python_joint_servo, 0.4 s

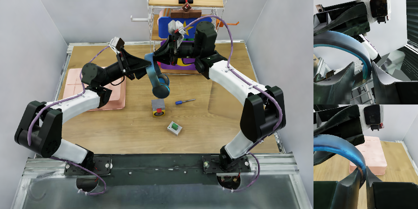R joints 23 92 73 19 -66 -8, 339 1 332, 3 100 0, 99 -3 13, 8. L joints -26 85 45 69 45 -99, 272 16 365, 26 -90 34, -29 27 92, 31. Camera -167 -19 861, 49 2 -87, -1 -100 -2
right.servo_j([0.397, 1.605, 1.273, 0.324, -1.148, -0.147])
right.gripper.move(0.008)
left.servo_j([-0.459, 1.475, 0.786, 1.197, 0.787, -1.730])
left.gripper.move(0.031)

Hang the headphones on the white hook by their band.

right.servo_j([0.388, 1.597, 1.268, 0.334, -1.137, -0.150])
right.gripper.move(0.000)
left.servo_j([-0.472, 1.460, 0.806, 1.181, 0.777, -1.707])
left.gripper.move(0.030)
